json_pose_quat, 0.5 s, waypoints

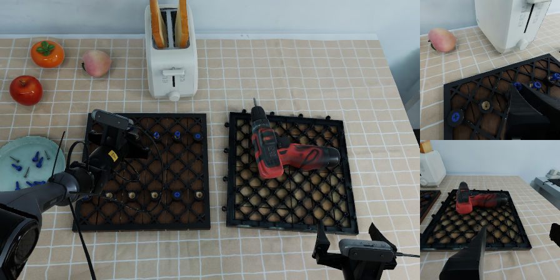R 168 -331 136, 91 -15 -38, -14 -99 6, 100. L 448 120 73, 78 -31 -55, -37 -93 0, 11. Camera -3 13 863, 47 -9 -88, -7 -100 7
{"right": {"position": [0.168, -0.331, 0.136], "rotation": [0.062, 0.829, -0.043, 0.554], "gripper": 0.100}, "left": {"position": [0.448, 0.120, 0.073], "rotation": [0.088, 0.863, -0.166, 0.469], "gripper": 0.011}}

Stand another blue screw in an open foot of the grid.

{"right": {"rotation": [0.062, 0.829, -0.042, 0.554]}, "left": {"position": [0.448, 0.118, 0.058], "gripper": 0.010}}
